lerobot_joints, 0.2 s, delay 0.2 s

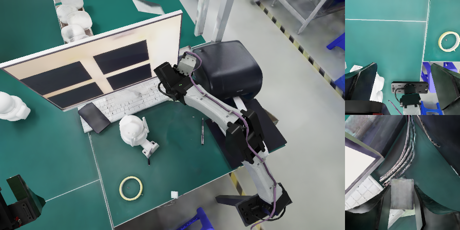R joints 19 142 124 -34 43 52, 594 -207 82, 65 -50 -58, -69 -71 -16, 33. L joints 11 86 108 -85 5 9, 282 354 303, 46 0 -89, 0 -100 0, 87. Camera 172 9 806, 36 -16 -92, -39 -92 1
{"right_j1.pos": 18.9, "right_j2.pos": 141.9, "right_j3.pos": 123.6, "right_j4.pos": -34.1, "right_j5.pos": 42.7, "right_j6.pos": 52.2, "right_grip.pos": 38, "left_j1.pos": 10.7, "left_j2.pos": 85.8, "left_j3.pos": 107.7, "left_j4.pos": -85.0, "left_j5.pos": 5.0, "left_j6.pos": 9.2, "left_grip.pos": 100}

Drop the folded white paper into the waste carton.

{"right_j1.pos": 18.9, "right_j2.pos": 142.8, "right_j3.pos": 125.1, "right_j4.pos": -34.5, "right_j5.pos": 42.6, "right_j6.pos": 52.3, "right_grip.pos": 26, "left_j1.pos": 10.7, "left_j2.pos": 85.8, "left_j3.pos": 107.7, "left_j4.pos": -85.0, "left_j5.pos": 5.0, "left_j6.pos": 9.2, "left_grip.pos": 100}
